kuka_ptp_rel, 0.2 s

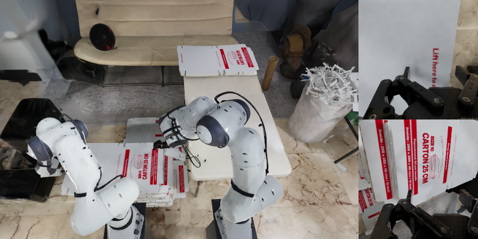R joints 22 33 19 -128 101 162 -62, 387 108 -25, 2 59 -81, 3 80 59, 88. L joints 35 61 17 -98 -40 140 80, 351 707 -177, -2 -24 -97, 2 97 -24, 88. Camera -181 16 1152, 56 -3 -82, -4 -100 1

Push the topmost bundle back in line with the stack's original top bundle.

R: PTP_REL {A1 -0.26, A2 -1.02, A3 0.13, A4 -0.63, A5 -1.22, A6 -0.09, A7 1.40}
L: PTP_REL {A1 -0.61, A2 -0.55, A3 -0.22, A4 -1.73, A5 -0.74, A6 3.16, A7 0.53}
